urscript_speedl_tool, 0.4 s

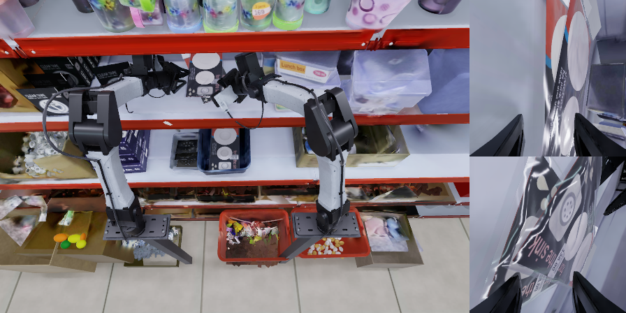R -53 663 666, -59 58 56, -51 -81 30, 44. L -204 673 730, 62 48 62, 46 -86 22, 44. Camera 1024, -2 87 49, 100 2 0

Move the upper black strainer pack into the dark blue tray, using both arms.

speedl(in_tool([-0.025, -0.003, 0.006, -0.20, -0.04, 0.25]), a=5) # right
rq_move(142) # right
speedl(in_tool([-0.072, -0.044, -0.081, -0.15, 0.17, -0.31]), a=5) # left
rq_move(140) # left
